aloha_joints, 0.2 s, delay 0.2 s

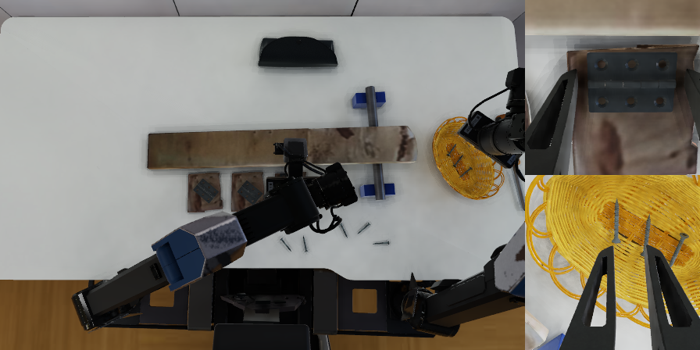R joints -11 112 -90 58 -4 24, 334 -406 98, 17 -12 -98, -59 -81 0, 18. L joints -63 141 -123 62 21 -63, 258 -54 19, 37 1 -93, 3 -100 0, 59. Camera 151 2 840, 14 1 -99, 3 -100 0
[-1.103, 2.458, -2.142, 1.086, 0.363, -1.108, 0.61, -0.190, 1.952, -1.575, 1.020, -0.064, 0.425, 0.19]

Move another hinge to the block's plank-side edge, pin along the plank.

[-1.099, 2.401, -2.118, 1.089, 0.360, -1.084, 0.62, -0.190, 1.952, -1.575, 1.020, -0.064, 0.425, 0.19]
